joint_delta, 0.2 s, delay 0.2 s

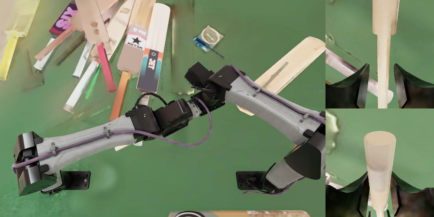R joints 42 111 92 -70 10 107, 281 -140 97, 13 -11 -98, -90 -43 -7, 32. L joints -66 116 97 -43 -11 1, 222 -16 109, 36 -36 -86, -87 -47 -17, 41. Camera 61 3 731, 33 0 -95, 0 -100 0

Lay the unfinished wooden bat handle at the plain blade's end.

R493479470552499460468 L486413475424490489499
